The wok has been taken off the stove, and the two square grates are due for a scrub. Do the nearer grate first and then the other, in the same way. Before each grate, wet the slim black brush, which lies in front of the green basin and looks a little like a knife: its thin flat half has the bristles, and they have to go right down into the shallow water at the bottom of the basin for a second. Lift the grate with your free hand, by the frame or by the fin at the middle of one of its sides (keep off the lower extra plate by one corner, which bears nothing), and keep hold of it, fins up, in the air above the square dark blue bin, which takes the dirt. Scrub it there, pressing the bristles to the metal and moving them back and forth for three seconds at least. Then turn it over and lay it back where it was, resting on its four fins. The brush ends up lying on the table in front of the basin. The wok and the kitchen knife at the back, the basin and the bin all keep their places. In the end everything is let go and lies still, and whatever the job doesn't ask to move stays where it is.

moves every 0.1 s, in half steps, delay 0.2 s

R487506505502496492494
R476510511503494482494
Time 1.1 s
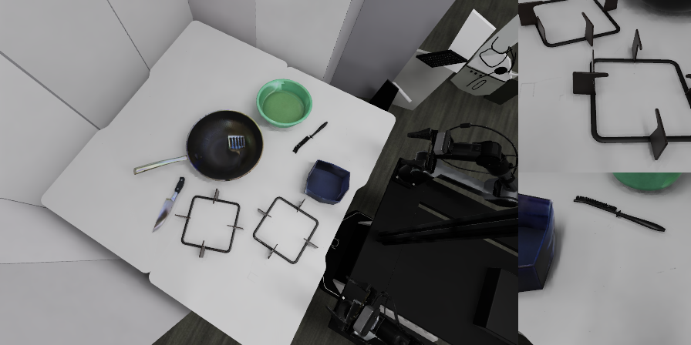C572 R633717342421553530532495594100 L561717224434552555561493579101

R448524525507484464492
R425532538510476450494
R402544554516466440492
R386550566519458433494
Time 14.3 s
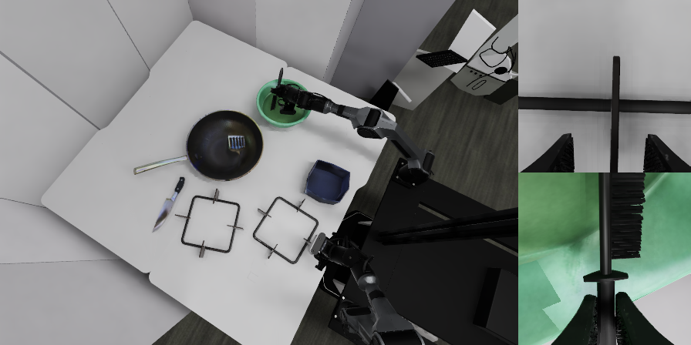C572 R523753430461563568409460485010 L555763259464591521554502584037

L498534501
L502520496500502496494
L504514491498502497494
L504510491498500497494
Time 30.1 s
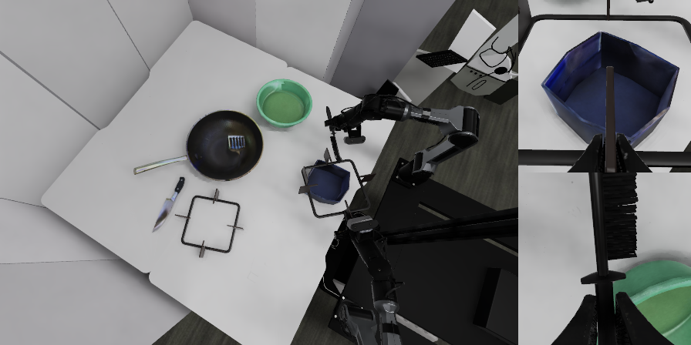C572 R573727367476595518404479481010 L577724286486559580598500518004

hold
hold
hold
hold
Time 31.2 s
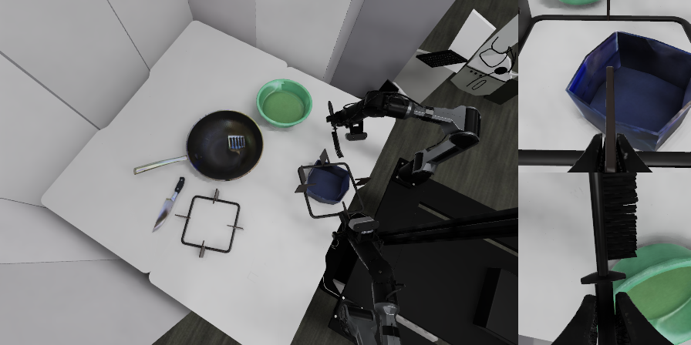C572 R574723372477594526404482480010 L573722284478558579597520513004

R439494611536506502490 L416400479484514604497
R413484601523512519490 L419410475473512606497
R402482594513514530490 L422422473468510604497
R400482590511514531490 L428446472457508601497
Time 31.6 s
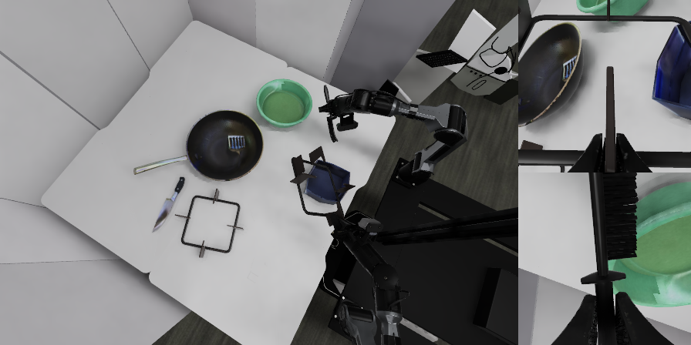C572 R569723389484587546403494478010 L561709281458547578574568499004

R400482590511512531490 L432464470450506598497
R401488589514510529490 L436484470440506592497
R402492591519508528490 L441500469434504589497
R403502588520508527490 L448522470425504582497
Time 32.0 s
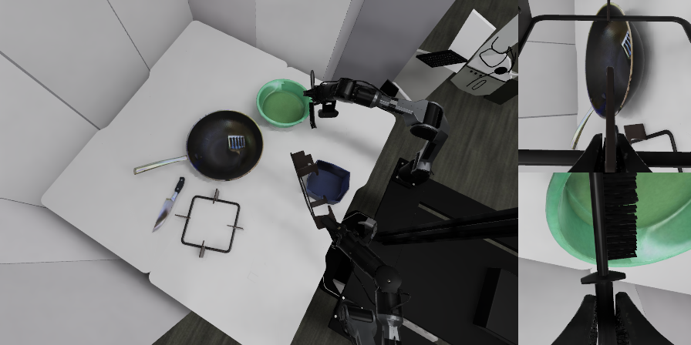C572 R553722404475581552403479485010 L551702277442538572526592472004

R403510588522508526490 L453540470419504579497
R413518578522504522490 L461548472413508578497
R423522567520502519490 L464550474412512576497
R443516549518500515490 L470546476415514572497
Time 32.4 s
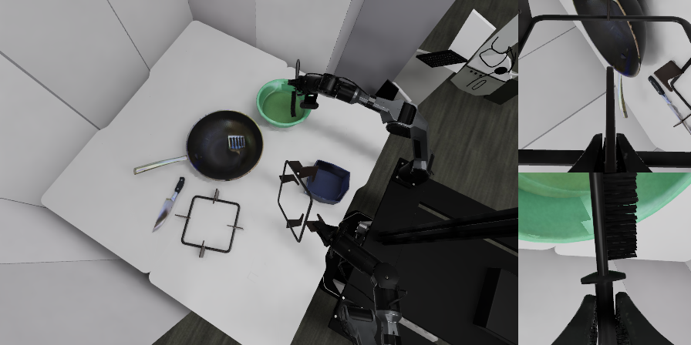C572 R538724417467572561406468487010 L545705274431537563484576437004

R456510537514500513490 L474542478420516569497
R474498522509500508490 L476536482431514561497
R485490513508500507490 L477532483440512553497
R491488508507500505490 L479528484458504540497
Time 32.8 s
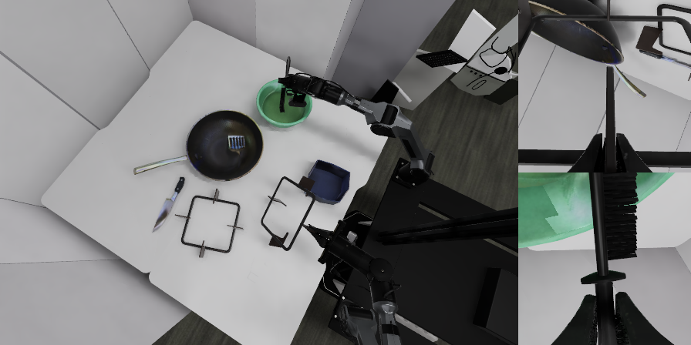C572 R529730425463566566408463486010 L543714272427539556454532417004

R492488507505500504490 L479524484473500529497
R493490504 L480514486485494522497
R493490504 L480502486492492518497
R495494503 L480494486495492515497
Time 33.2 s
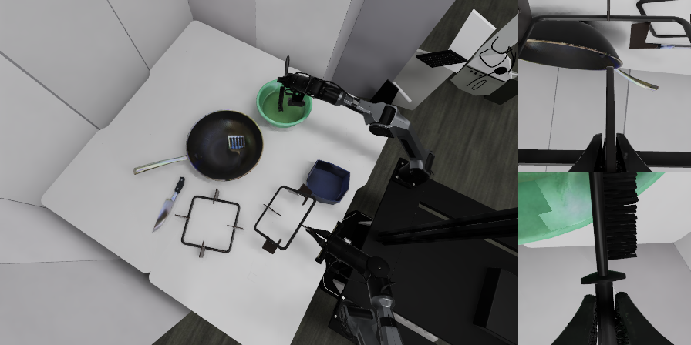C572 R529729426463565567409462486010 L542720271426539555443508418004

R495496503 L479492484495490515497
R497498502 L481492483495490515497
L481492483495492515497
L481492483495492512497
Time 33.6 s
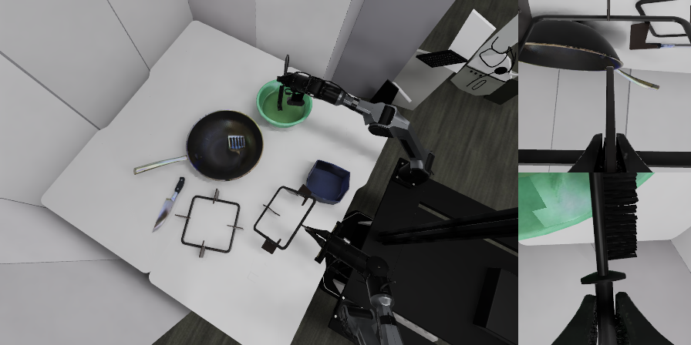C572 R528729426462564567409461485010 L542721271426538555443506418004

L485494486497492511497
L491496492497494506497
L494498494
hold
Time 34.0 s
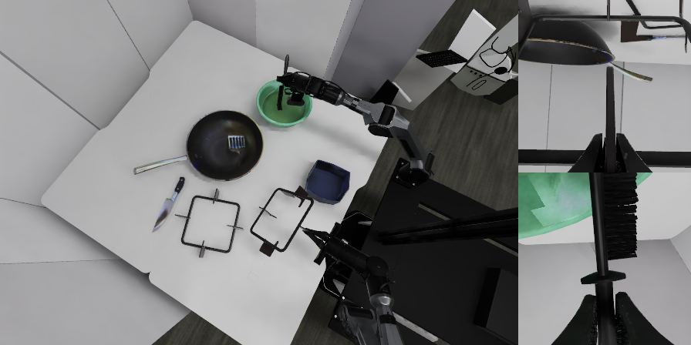C572 R528729426462563567409461485010 L540720270422535552445503416004

hold
hold
L502502499499500498507
L503504498
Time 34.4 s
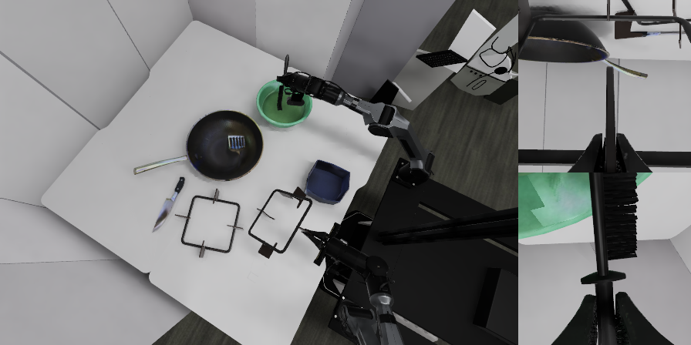C572 R528729426462563567409461485010 L540720269421535551446501416004

L510508494498500492500
L518514492496500489500
L532526484490502478500
L544538477484502468500
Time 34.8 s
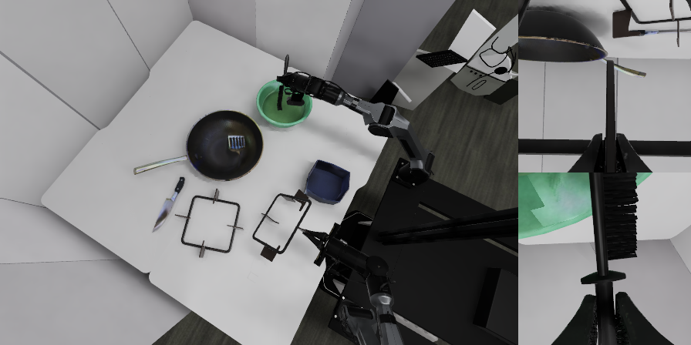C572 R528729426462563567409461485010 L540719269421535550447500415004

L558558469479502459500
L570574465473504453500
L570590465474504455500
L568598466477504460500
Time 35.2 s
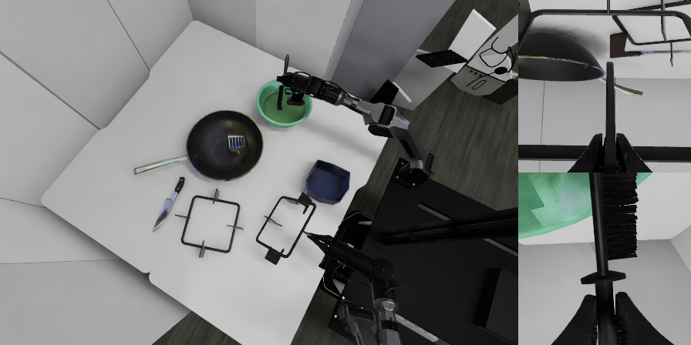C572 R528729426462563567409461485010 L545721265425546547447500415004

L555610475484504468500
L543620482489502476500
L532626491493502481500
L528628496494504482500
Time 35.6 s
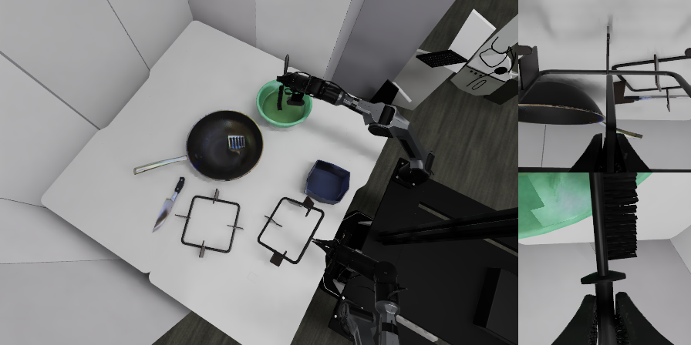C572 R528729426462563567409461485010 L551731261432559543447501415004

L524618498494504482500
L524606498494504482500
L520590495494502482500
L520570491494502482500
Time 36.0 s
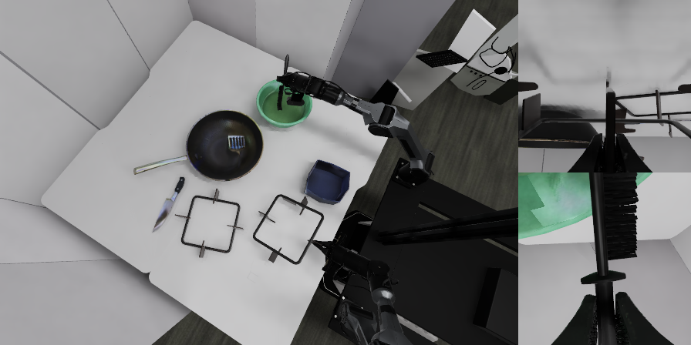C572 R528729426462563567409461485010 L553746261433561542446499416004

L519564489492502482500
L517562486489500481500
L518562483489500481500
L518560483489500481500
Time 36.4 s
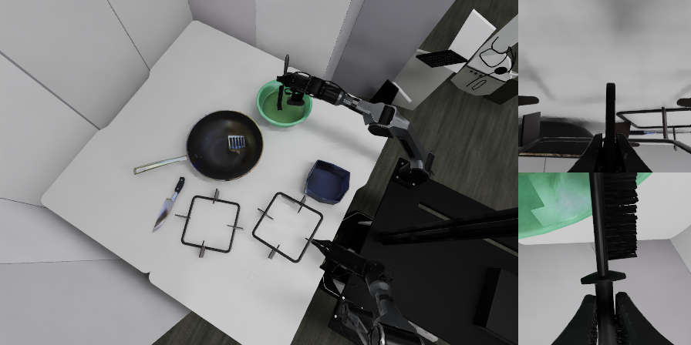C572 R528729426462563567409461485010 L553752263434562543446501416004

L517556481489500481500
L518550478488500484500
L518548478488500484500
L517550477488498484500
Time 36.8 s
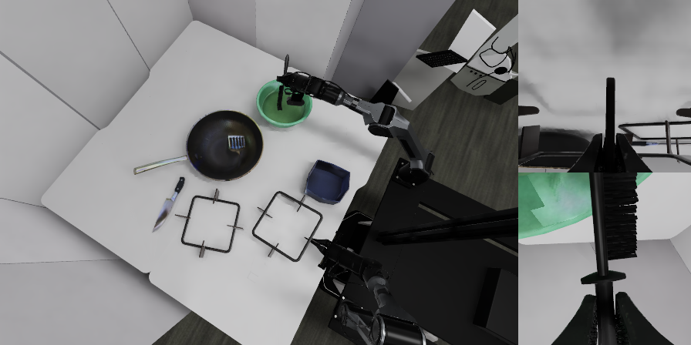C572 R528729426462563567409461485010 L553756263436564543446502416004

L517552477487498482500
L517546477488498484500
L517540477489498485500
L516536475489498485500
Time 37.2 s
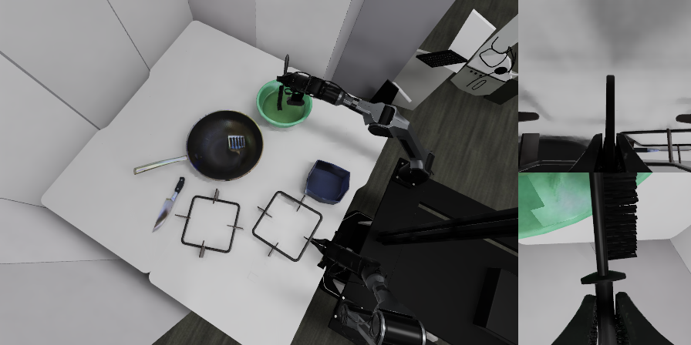C572 R528729426462563567409461485010 L553759264437565542445501416004

L516536475489498485500
L516534475490498487500
L516534475490498487500
L515530478493498488500
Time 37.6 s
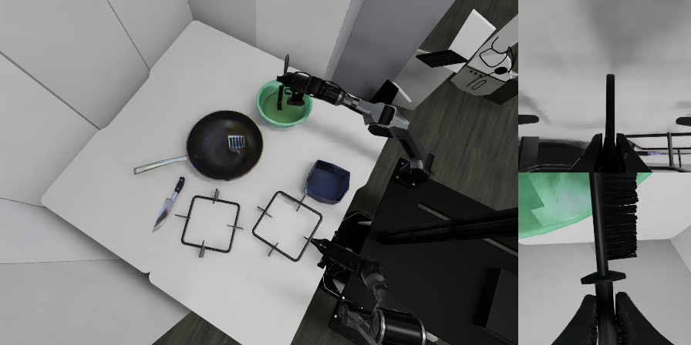C572 R528729426462563567409461485010 L553759263438566542445501416004

L511522482494498490500
L506512490497498495500
L501504495
hold
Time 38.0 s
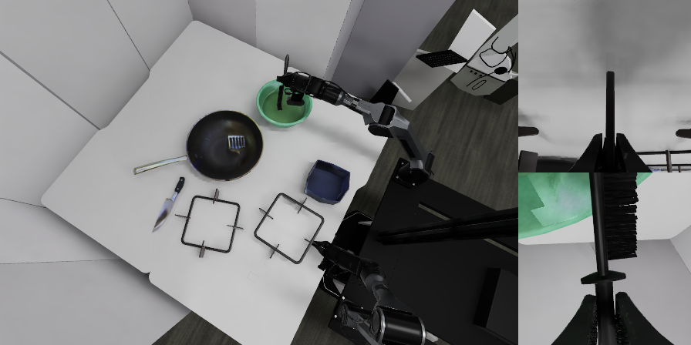C572 R528729426462563567409461485010 L555763261441570540445501417004

hold
hold
hold
L499508498499498498490
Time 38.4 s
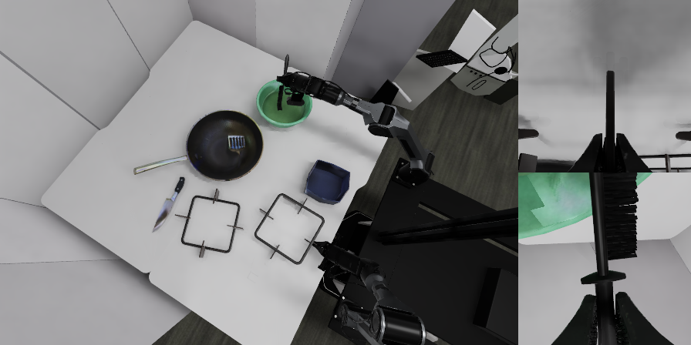C572 R528729426462563567409461485010 L555763261441571540445501416004

L499516498
L499518498
L502518499498500497497
L502514499498500497539
L502510499498502497539
L500506500499502498527
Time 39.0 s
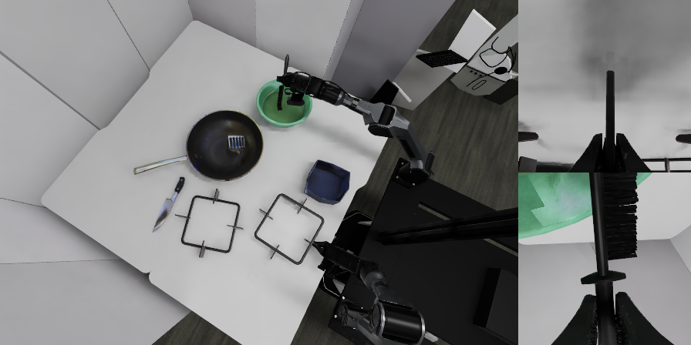C572 R528729426462563567409461485010 L555765261441571539446502416009

L499502503500502500507
L500500504
L500500504
L500500504
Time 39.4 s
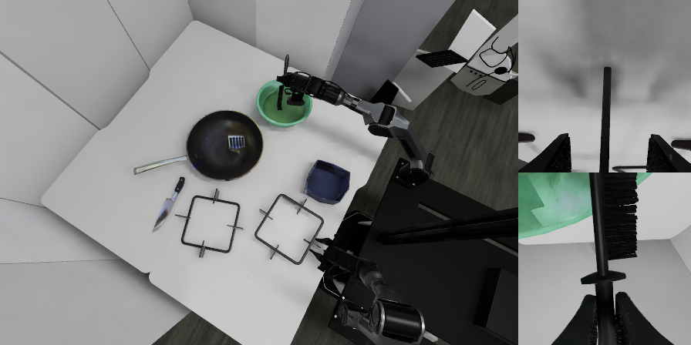C572 R528729426462563567409461485010 L555766260442572538447502415041

hold
hold
L504490500
L511478498
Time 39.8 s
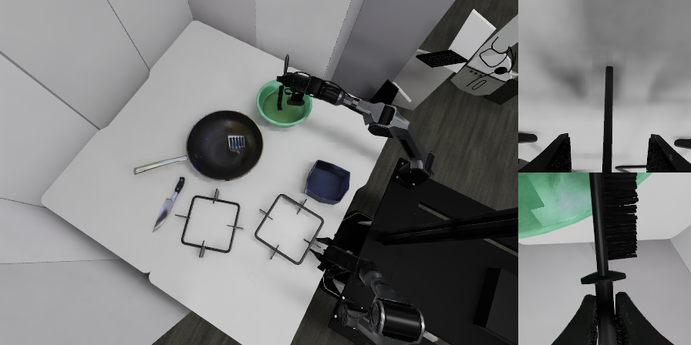C572 R528729426462563567409461485010 L555766260442572539446502416041

L522454494
L534430494
L515410487510474497500
L492400474516448491500
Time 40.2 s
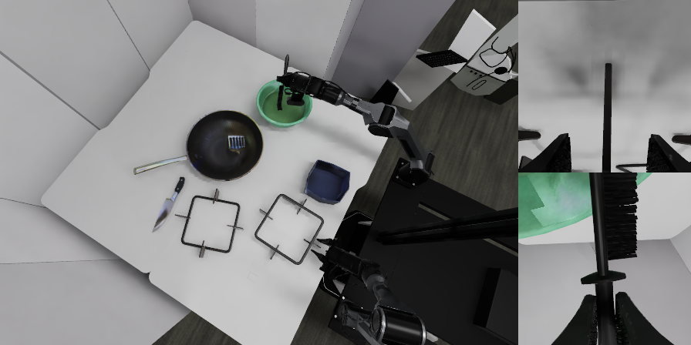C572 R528729426462563567409461485010 L558763259443573538445501416041

L458412464523420484500
L435428459528406481500
L424442461533398481500
L425448462538394482500
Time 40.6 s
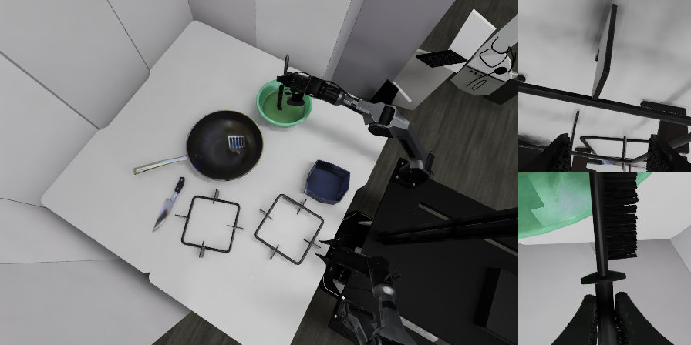C572 R528729426462563567409461485010 L556750256437573527472512405041

L426454471544396484500
L428458479547396485500
L423468503552400486500
L420478521556402489500
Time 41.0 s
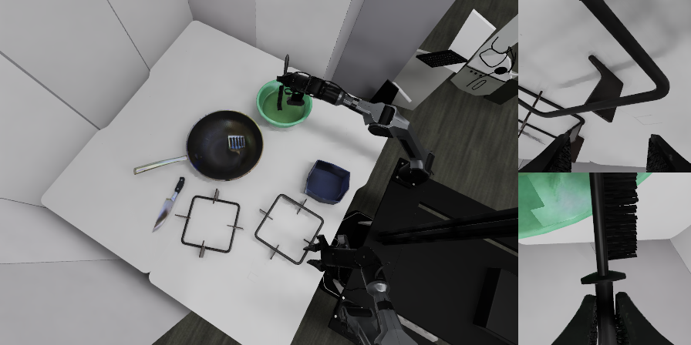C572 R528729426462563567409461485010 L543742251435576504531532410041

L413490541561404490500
L407496558567408492500
L407502563570410490500
L409502562570410490500
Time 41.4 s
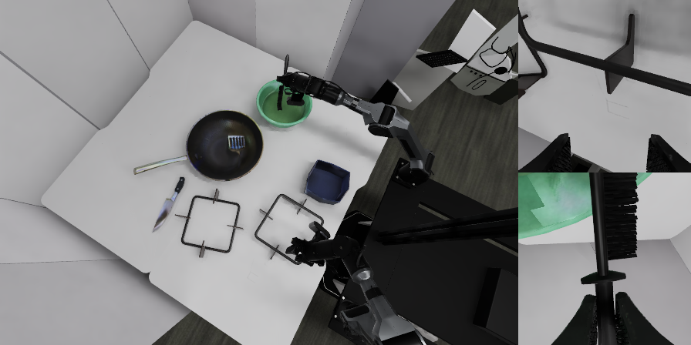C572 R528729426462563567409461485010 L528740253440580490574550454041

R495514503502498499490 L413502557570408490500
R487528505502496496490 L415502553567408489500
R475562512505490493490 L415506553567408489500
R465592516507486489490 L415510553567408489500
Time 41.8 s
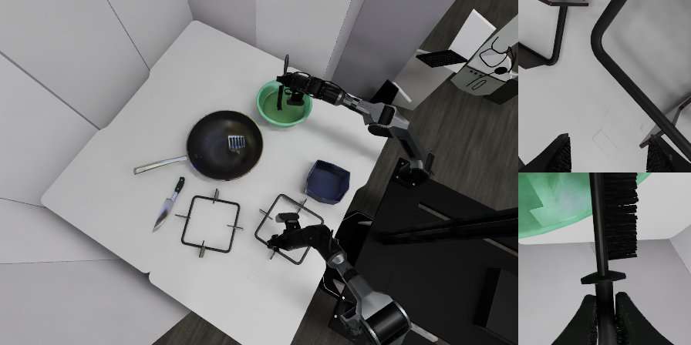C572 R527729426462563567409461484010 L512742261449586491584552516041

R468600516508486491490 L411518554569406488500
R474594515508486491490 L409524555567406489500
R485570511506492494490 L414530552563414489500
R494552506 L422534549557422490500
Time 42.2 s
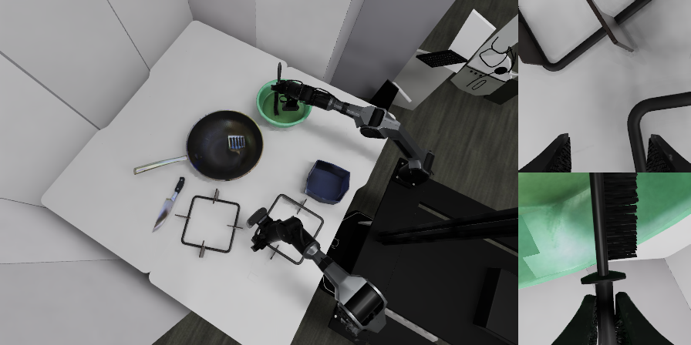C572 R522744428460563567409467476010 L498746267459591496562532572041

R502536503 L442526540544442493500
R504524502 L457518534534456494500
R504516500 L473502525522476499500
R505512501 L484490521514488501500
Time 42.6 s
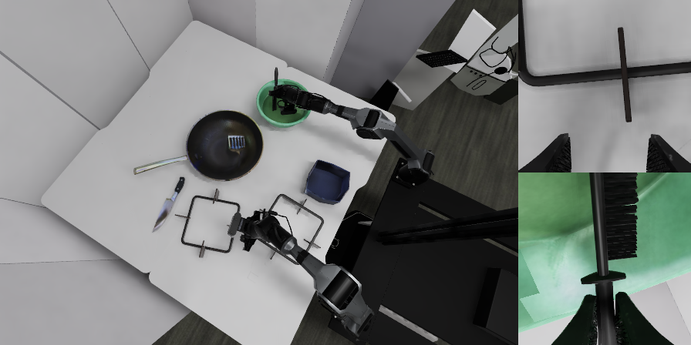C572 R520751429459562567409469473010 L487754272464593503527508596041

R505512501 L491484517509496504500
R507512500 L493482516507498505500
R507512500 L492482514507500505500
R504512500 L492482514507500505500
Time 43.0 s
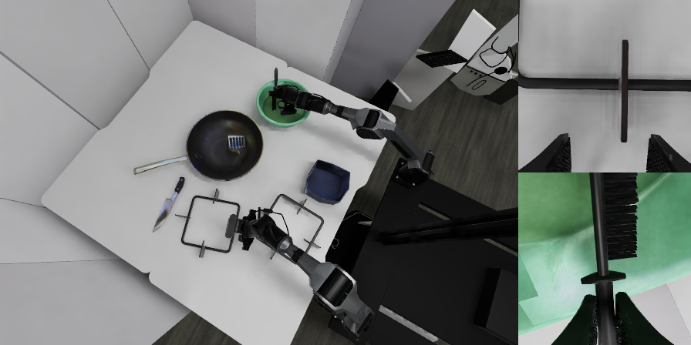C572 R520751429458561567409468472010 L485756273465594504519503598041

R504510500 L494484513506500503500
R504510500 L496486509
R504510500 L499490505
R504508500 L501494502
